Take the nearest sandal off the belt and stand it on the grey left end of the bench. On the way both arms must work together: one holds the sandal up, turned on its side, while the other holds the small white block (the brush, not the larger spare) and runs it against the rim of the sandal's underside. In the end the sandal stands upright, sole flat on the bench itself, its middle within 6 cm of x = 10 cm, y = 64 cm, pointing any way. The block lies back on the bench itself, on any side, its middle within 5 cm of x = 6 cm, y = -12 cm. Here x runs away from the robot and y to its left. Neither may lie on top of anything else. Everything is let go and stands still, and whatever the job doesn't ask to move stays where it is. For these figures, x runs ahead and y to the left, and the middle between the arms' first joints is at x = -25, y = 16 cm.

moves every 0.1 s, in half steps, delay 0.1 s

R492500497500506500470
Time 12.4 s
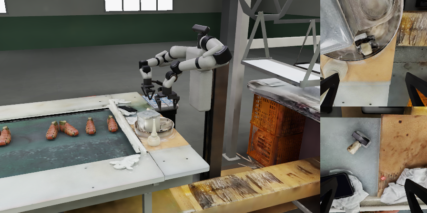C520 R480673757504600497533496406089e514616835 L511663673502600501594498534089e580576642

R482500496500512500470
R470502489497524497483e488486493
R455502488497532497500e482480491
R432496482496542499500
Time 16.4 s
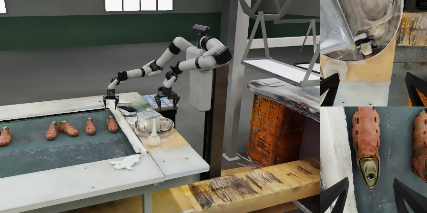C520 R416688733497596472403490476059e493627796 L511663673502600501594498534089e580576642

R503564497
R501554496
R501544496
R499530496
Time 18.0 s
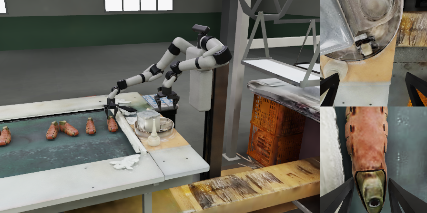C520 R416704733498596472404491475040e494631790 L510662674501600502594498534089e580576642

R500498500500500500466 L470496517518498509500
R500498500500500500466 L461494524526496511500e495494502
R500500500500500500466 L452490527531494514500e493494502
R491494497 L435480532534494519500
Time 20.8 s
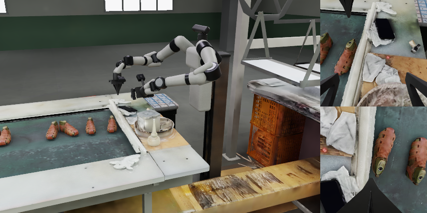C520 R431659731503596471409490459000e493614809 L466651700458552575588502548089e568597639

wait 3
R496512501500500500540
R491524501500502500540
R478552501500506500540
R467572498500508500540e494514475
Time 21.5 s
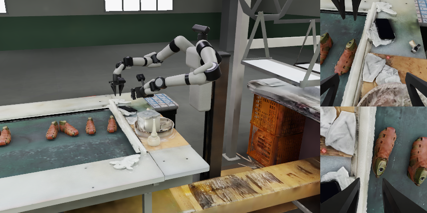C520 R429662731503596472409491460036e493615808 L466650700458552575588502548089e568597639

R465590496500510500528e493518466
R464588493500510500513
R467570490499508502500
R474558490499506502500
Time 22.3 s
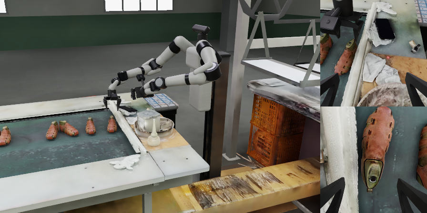C520 R420688731502596473405493469069e492623797 L466650700458552575588502548089e568597639

R494496498
R494498500
R494498500
R494498500
R496498501
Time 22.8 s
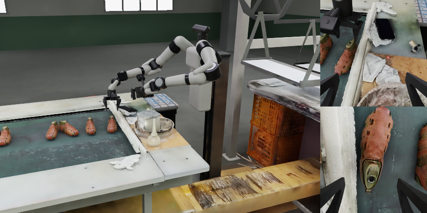C520 R419688731501596473405492469069e492623796 L466650700458552575588502548089e568597639

hold
hold
R496508501500502500500
R492518499
R490536498499502502500
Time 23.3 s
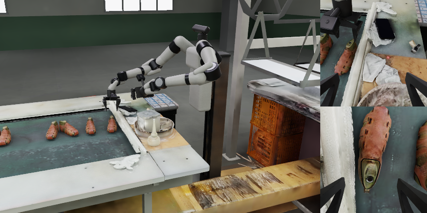C520 R418689731500596473405492470069e492623795 L466650700458552575588502548089e568597639

R491546495
R499556496
R504554495
R495538492
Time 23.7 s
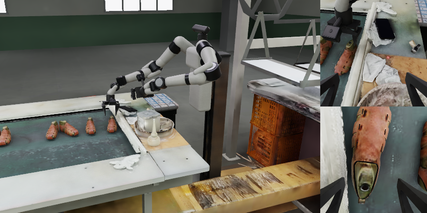C520 R416698731499596472405490471069e492626791 L466650700458552575588502548089e568597639

R486526493
R476510489
R472498483
R473488482
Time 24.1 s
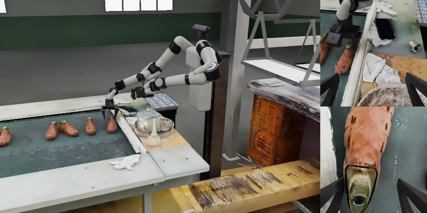C520 R414704731500596473405492471069e491627784 L466650700458552575588502548089e568597639

R479490482
R490496486
R498496489
R505496493
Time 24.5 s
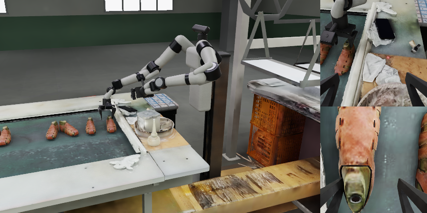C520 R410703730500596473405492471070e489624778 L466650700458552575588502548089e568597639

R511496498
R513498500
R512504513
R509506512
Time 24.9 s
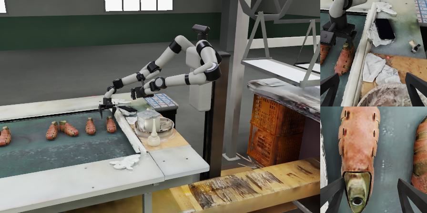C520 R411701728498596472405490469070e490625781 L466650700458552575588502548089e568597639

R504504506
hold
hold
R504502501499504497500
R506502500500508494500
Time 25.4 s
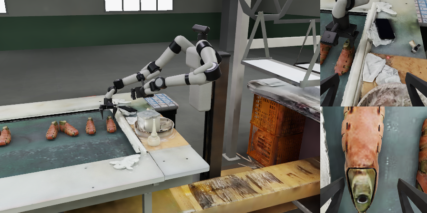C520 R412702730499596472405490470070e490625782 L466650700458552575588502548089e568597639

R508510501503510492500
R510516502503510492500
R509526499500504494500
R504530499
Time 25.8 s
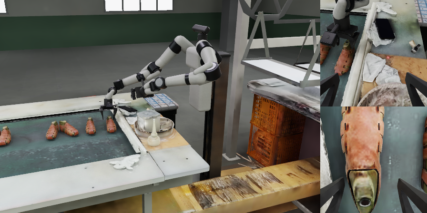C520 R413704730500596473403494476070e490626781 L466650700458552575588502548089e568597639

R504528499
R503518492
R501508492
R501504496
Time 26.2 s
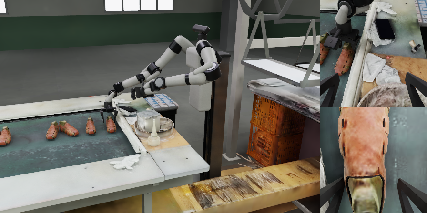C520 R414709730502596473403495476070e490626777 L466650700458552575588502548089e568597639

hold
hold
hold
R498498499500500500460
R498498499500500500460
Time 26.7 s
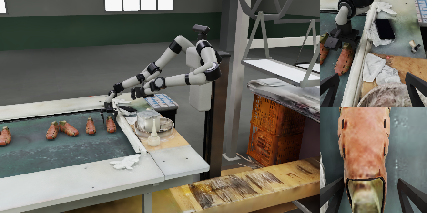C520 R414709730502596473403495476063e490626776 L466650700458552575588502548089e568597639

R500500500500500500460
R500500500500500500460
R500500500500500500460
R500500500500500500460
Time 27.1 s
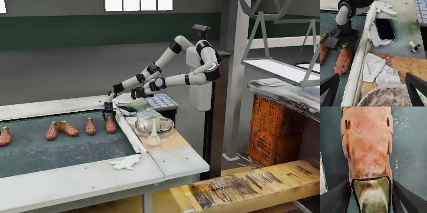C520 R414710730502596473403495476050e490626776 L466650700458552575588502548089e568597639

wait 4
R500488500 L499498502
R500476500 L497498501502500501500
R500448500 L494498504504500501500
R497424503 L494498506506500502500
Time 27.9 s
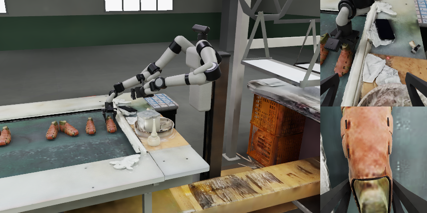C520 R415708729503596473403496476050e490626779 L466650700458551575588502548089e567597639

R492390504 L491500507509498503500
R492372505 L489500507509498505500
R514364507501494503490 L488500509511498504500
R535368509501490503490 L486498510511498504500
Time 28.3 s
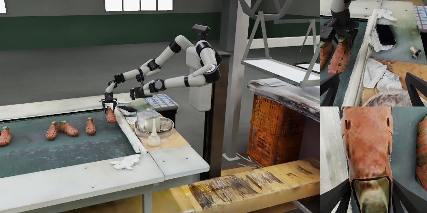C520 R416688729502596473403495475050e490621790 L464650701456546578588501548089e567600639

R564388513500484500490 L486498510511498506500
R578408520501480498490 L488498509509498505500
R578426520503482499490 L489500507509500503500
R567436520503486499490 L490498505508498503500
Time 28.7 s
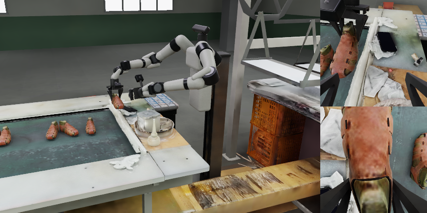C520 R429667730505596473407494463050e492613805 L462649703454539580587501549089e565603639

R552448515502488501490 L494500506506500502500
R543454511502490501490e510448531 L495498507506500502500
R531468509501494498490e507452522 L494498504
R517472506500496500490 L497500503
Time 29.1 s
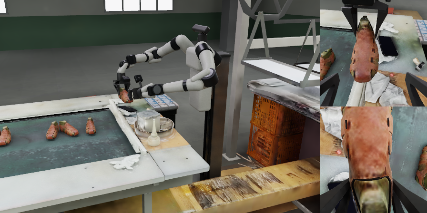C520 R440659732509596474411496455050e494606813 L460649704453535581587500550089e565605640

R501480503
R503488499
R503492497
R503492497
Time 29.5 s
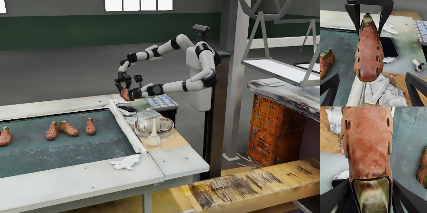C520 R441657733508596474411496454050e495602815 L460649704454534582587500549089e564605640

R501492496
R501494498
R501494498
hold
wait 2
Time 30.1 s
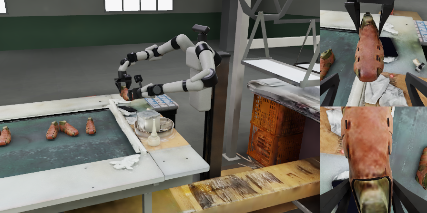C520 R441656733508596474412495454050e495602815 L460649704453534582587500550089e564606640

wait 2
L494504506502502501500
L486508510
L475514527500504500500
L470520542498508499500
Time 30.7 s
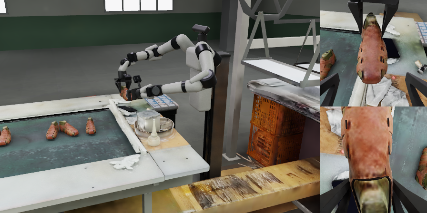C520 R441656733508596474412495454050e495602815 L457650705453533582587500550089e562608641

L469520555498506499500
L473520556
L479520552
L482522543
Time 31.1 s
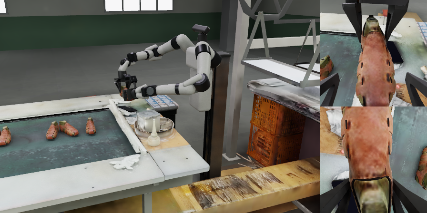C520 R441656733508596474412495454050e495602815 L450653714454533583588501548089e554614645

L490518533
L494514523
L500512511
L503510503
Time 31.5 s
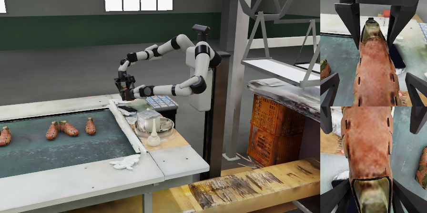C520 R441656733508596474412495454050e495602815 L448655720454533583588501548089e551617648

L504510499
L506510502
L506510502
L506510502
L504506501
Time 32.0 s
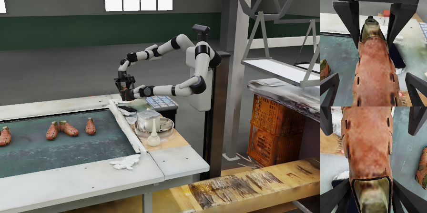C520 R441656733508596474412495454050e495602815 L448655720455533583588501548089e550617648

hold
hold
L502500501501502498460
L500500500500502500460
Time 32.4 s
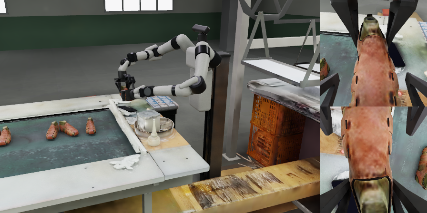C520 R441656733508596474412495454050e495602815 L448656720455534583588500548082e550617648

L500500500500500500460
L497498497502498501460
L497498497502498501460
L497498497500498500460
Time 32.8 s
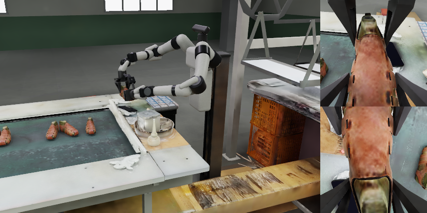C520 R441656733508596474411495454050e495602815 L449656720456534583588500547060e550617648

hold
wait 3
R502502501500500500527
R502502501500500500527
R500502500500500500523
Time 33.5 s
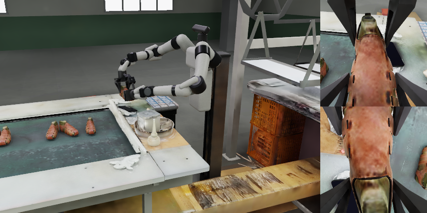C520 R441656733508596474412495453061e495602815 L448657720455534582588500548060e550617648

R499504504500502500505 L504494506
R499504504 L504492508
R499504504 L502492507
R497502503 L502492507
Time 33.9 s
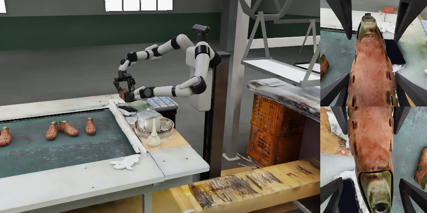C520 R441655733508596474412495453075e495602815 L448658719455535582587499549060e551617648

R499502502 L501492504
L501492504
R497488508 L499494502
R496476511 L497496501
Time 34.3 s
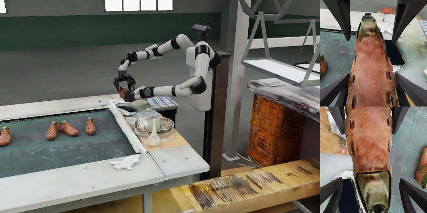C520 R441655733508596474412495454075e495601815 L449658720455535582588499548060e551617648

R496452524
R498432533502496501500
R534444553506476506500e534430547
R575474568511458510500e559420566
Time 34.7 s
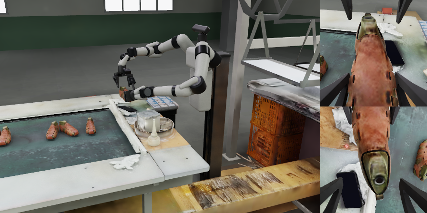C520 R441646739508596474413494452075e498596819 L449657720455535582588499548060e551617648

R604522570516452510500
R605554568517452511500
R600590558514456507500 L501498498505498498490
R583604552512462509500 L504496499510494495490
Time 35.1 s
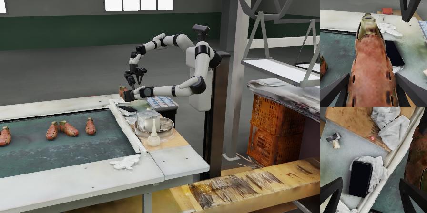C520 R461650750507599485434493425075e509584830 L449657720455534583588499548060e551617648

R577610545511466506500 L508494501519490490490
R577610541511468506500 L514496503524486485490
R567596531509470505500 L517498500532480477490
R562586529508472503500 L520500497537476473490
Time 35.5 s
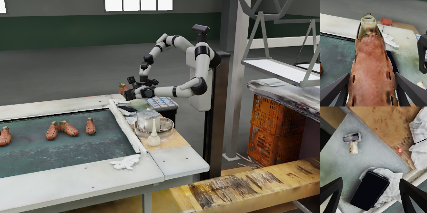C520 R475671759503600494454496411075e515584834 L449653722452525584584486552060e553619647

R550568520506478502500e505506498 L522498497540474472490
R543556516504482501500e502502494 L525498501541474470490
R514530507502486505500 L525496503543474471490
R500514500500490506500 L523494502544474472490
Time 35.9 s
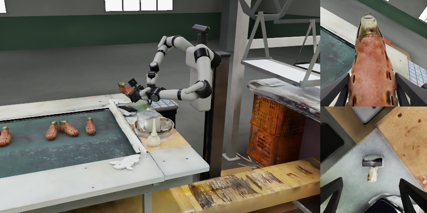C520 R486685764503600499466500406075e516586835 L453651722440511579568456558060e559623646

R511512500499494502500 L523492502544474472490
R509506499 L525494503543474471490
R507504498 L525494503542474473490
R504504499 L526494505544476473490
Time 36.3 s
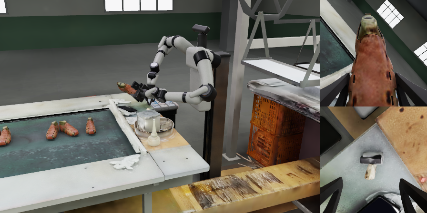C520 R485686765500600499469499405075e516586835 L456647722426500568547428551060e565628647

R504502499e497488490 L529496508544478472490
R505502498e495486490 L530498511544478472490
R489494496 L528496510543478471490
R492494493 L528498512542478473490
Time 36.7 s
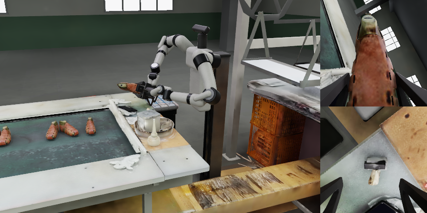C520 R486686765500600500469500405075e516585834 L459643721415496552524408532060e571634649

R510504502 L525496513538482478490
R510506502 L522494515535486481490e507510509
L519496513525490484490e497496501
L513492511517492489490
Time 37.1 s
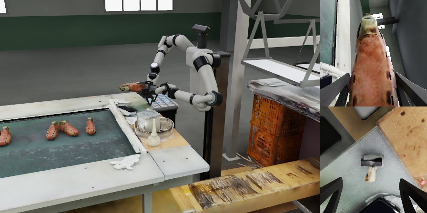C520 R486686764500600499470499405075e516585834 L463643723408498538506401510060e574639651

Re497488490 L509488505513494494490
Re497486490 L512492513515496495490e493490495
R492494497 L510500512510500495490e494486494
R496494494 L507500509
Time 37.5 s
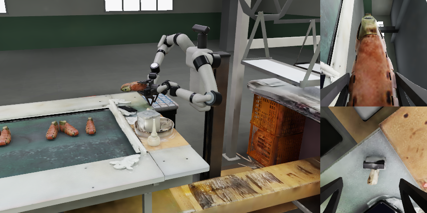C520 R486687765500600499469500405075e515584833 L464642723405500533500400500060e573638652

R506504502
R504502501 L504500506
L505498508
L505498508
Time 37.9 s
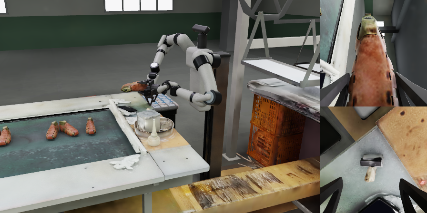C520 R486686764500600499470499405075e515584832 L464642723405500533500400500060e573637651

R501502503 L504500506
L502498505
L503500503
hold
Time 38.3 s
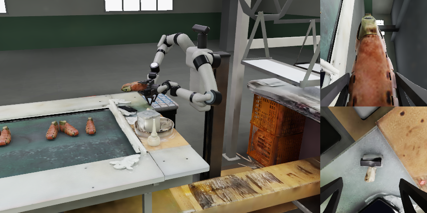C520 R486686764500600499470499405075e515584832 L464642723406500534500400500060e573637651

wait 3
R500510500
R501520498
R499540497500502500500
R503556497
R504556499
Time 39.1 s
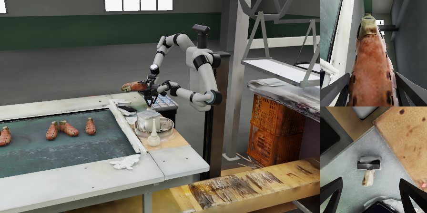C520 R485691764500600499469499405075e513586831 L464641723406500534500400500060e573637651

R505550498
R499536497
R500526500
R499510497
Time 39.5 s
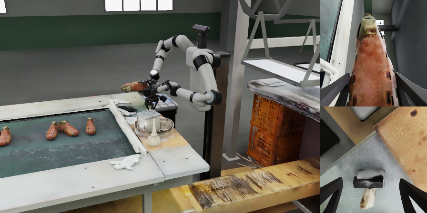C520 R486700764501600499468499405075e510592830 L464641723406499534500400500060e573637651

R497504501
hold
hold
hold
hold
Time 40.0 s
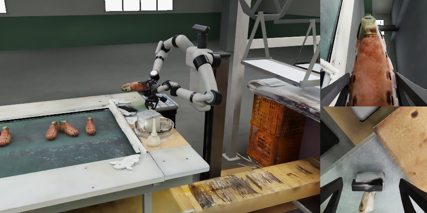C520 R486701763501600498469499405075e510593830 L464641723406500534500400500060e573637651

hold
hold
hold
R500502500500502500460
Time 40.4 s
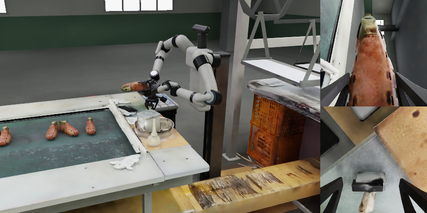C520 R486701764501600499469499405075e510593830 L464641723406500534500400500060e573637651

R500504500500502500460
R501504498500500500460
R501502498500500500460
R498502499500500500460
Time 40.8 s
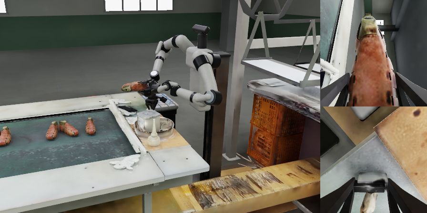C520 R486701764500600499468499405041e510593830 L464641723406500534500400500060e573637651

R500502500500500500460
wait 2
R500488500
R500476500
R499446497497504497490
R497420497493506495490
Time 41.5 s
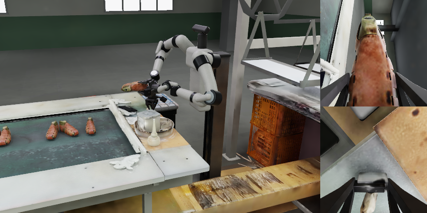C520 R486699763501600498467498405041e511592830 L464641723406500534500400500060e573637651

R491398497482518491490
R484386498473530486490
R480390497466536483490
R481396495464538483490
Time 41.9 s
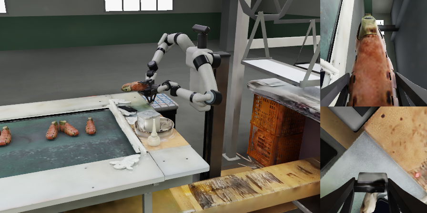C520 R485680762508598483452489413041e518580834 L464641723406500534500400500060e573637651

R486404493464538481490
R483406489466538483490
R478412485464538483490
R479416482464538483490
